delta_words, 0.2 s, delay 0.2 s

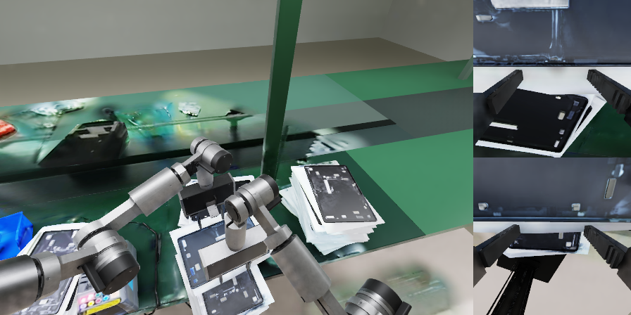R -7 649 257, -2 100 3, 91 0 42, 75. L -84 650 423, 1 100 -3, -91 0 -42, 73. Base. Camera 754, 0 66 75, 100 0 0

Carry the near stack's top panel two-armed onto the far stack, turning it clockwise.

R right 0 tipaway 0 close 1 L open 1 B518506495
